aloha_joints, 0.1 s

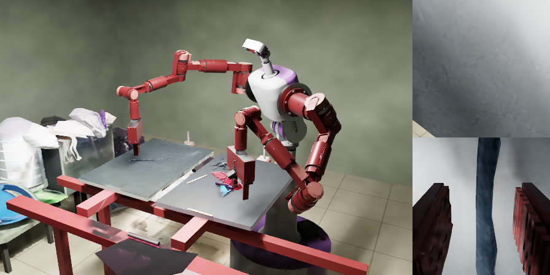R joints 27 88 -16 -33 105 86 51, 665 -196 51, 0 -1 -100, -36 -93 1, 25. L joints 13 54 -53 -115 -74 127 -60, 372 407 78, -2 -1 -100, 0 -100 1, 92. Camera 973 1679 810, -32 -88 -34, -94 34 0
[0.227, 0.941, -0.933, -2.016, -1.291, 2.225, -1.051, 1.00, 0.479, 1.538, -0.273, -0.580, 1.831, 1.495, 0.896, 0.27]

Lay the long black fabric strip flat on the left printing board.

[0.232, 0.937, -0.934, -2.020, -1.291, 2.224, -1.050, 1.00, 0.478, 1.543, -0.273, -0.570, 1.833, 1.500, 0.887, 0.26]
